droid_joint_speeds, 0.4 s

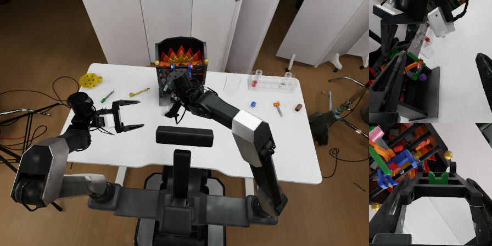R joints 55 122 -112 23 -20 -124, 357 74 284, 77 44 -47, -10 80 59, 60. L joints 0 76 -26 -37 -73 51, 214 172 285, 27 -96 -6, -75 -17 -64, 76. Camera -163 -15 902, 50 3 -87, 8 -100 1

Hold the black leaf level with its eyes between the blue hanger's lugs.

[0.09, 0.02, -0.25, 0.42, -0.43, -0.47, 0.80, 0.00, 0.00, 0.00, 0.00, 0.00, 0.00, 0.19]
